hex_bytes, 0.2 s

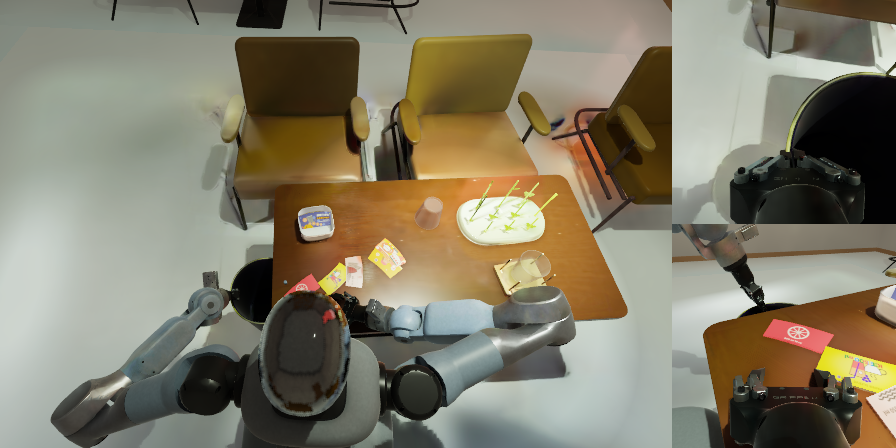R -15 1173 361, -78 53 34, 40 -1 92, 67. L -350 1275 439, 2 90 43, 99 -8 13, 4. Camera 1778, 1 87 50, 100 -2 0

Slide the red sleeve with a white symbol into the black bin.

83D8298727C27EF82D5CD800800800800800800FFF
